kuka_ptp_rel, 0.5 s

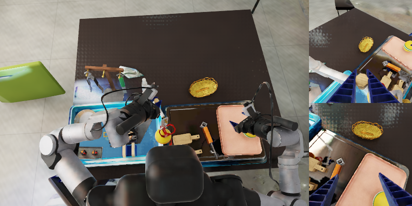R joints 11 -57 -35 -115 -86 74 -119, 360 -402 245, 61 35 -71, 50 -87 0, 80. L joints -74 57 -29 -132 66 78 46, 402 -10 438, 58 -59 -55, -71 -71 1, 21. Camera 6 25 1356, 38 -2 -92, -7 -100 -1

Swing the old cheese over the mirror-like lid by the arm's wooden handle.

R: GRIP(80.3)
L: PTP_REL {A1 -7.27, A2 -8.10, A3 -6.87, A4 5.96, A5 -8.11, A6 5.59, A7 -7.56}
L: GRIP(13.2)
